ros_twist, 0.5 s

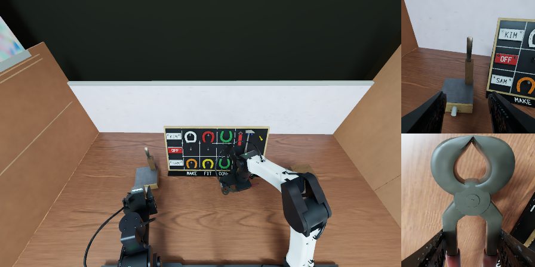R 344 -93 71, 4 8 -100, 95 31 6, 48. L 237 306 241, 96 23 -15, 24 -97 -1, 41. Camera -44 65 849, 69 3 -72, 2 -100 -2

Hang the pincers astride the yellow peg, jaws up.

right_twist: {linear: {x: 0.074, y: -0.058, z: 0.062}, angular: {x: 0.35, y: -0.45, z: -0.96}}
right_gripper: {position: 0.005}
left_twist: {linear: {x: 0.000, y: 0.000, z: 0.000}, angular: {x: 0.00, y: 0.00, z: 0.00}}
left_gripper: {position: 0.042}
